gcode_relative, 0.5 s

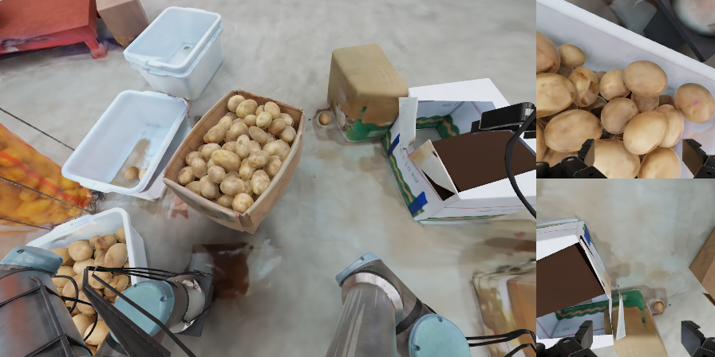R 377 -367 604, 47 2 -88, 1 100 3, 88. L -77 550 270, -7 -13 -99, -63 -77 14, 88. Camera 82 17 933, 44 8 -90, 11 -99 -4

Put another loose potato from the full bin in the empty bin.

T2 G91 G1 X-0.3 Y-0.6 Z-0.4 A-0.2 B0.1 C0.1 S87.6
